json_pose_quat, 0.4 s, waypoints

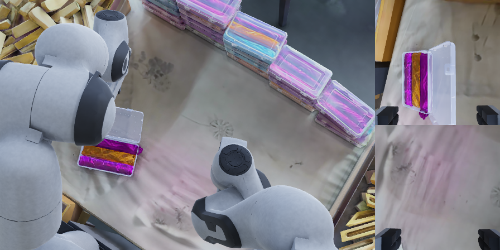R 381 7 166, 0 0 -100, 93 37 0, 78. L 409 400 146, -44 -17 -88, 82 32 -47, 78. Camera 168 -11 1355, 23 15 -96, 54 -84 0
{"right": {"position": [0.381, 0.007, 0.166], "rotation": [0.003, 0.562, 0.827, -0.001], "gripper": 0.078}, "left": {"position": [0.409, 0.400, 0.146], "rotation": [0.139, -0.548, -0.801, 0.199], "gripper": 0.078}}

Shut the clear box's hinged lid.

{"right": {"position": [0.381, 0.009, 0.164], "rotation": [0.002, 0.563, 0.827, -0.002]}, "left": {"position": [0.409, 0.401, 0.146], "rotation": [0.139, -0.548, -0.801, 0.198]}}
